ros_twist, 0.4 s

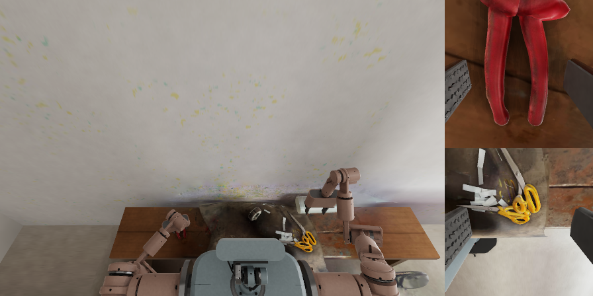R 416 -418 278, -2 -1 -100, -1 -100 1, 82. L 421 359 31, 16 5 -99, 34 -94 1, 77. Camera -114 49 1408, 66 2 -75, 0 -100 -3

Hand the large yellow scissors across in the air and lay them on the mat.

right_twist: {linear: {x: 0.000, y: 0.000, z: 0.000}, angular: {x: 0.00, y: 0.00, z: 0.00}}
right_gripper: {position: 0.082}
left_twist: {linear: {x: -0.004, y: -0.006, z: 0.047}, angular: {x: 0.00, y: 0.00, z: 0.00}}
left_gripper: {position: 0.077}
